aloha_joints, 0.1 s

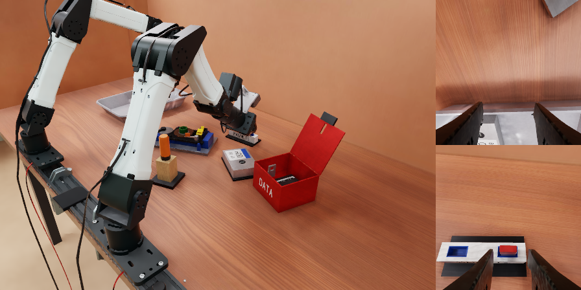R joints 18 123 68 17 9 6, 529 -105 63, 80 9 -59, 11 -99 1, 34. L joints -4 123 102 -65 -1 95, 431 228 101, 8 2 -100, -99 14 -8, 45. Camera -183 -695 521, 60 62 -50, 72 -70 0
[-0.075, 2.144, 1.776, -1.128, -0.014, 1.664, 0.50, 0.322, 2.143, 1.195, 0.302, 0.161, 0.113, 0.38]

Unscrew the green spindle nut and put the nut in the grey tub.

[-0.160, 2.093, 1.731, -1.120, -0.020, 1.594, 0.49, 0.334, 2.008, 1.162, 0.209, 0.156, 0.124, 0.38]
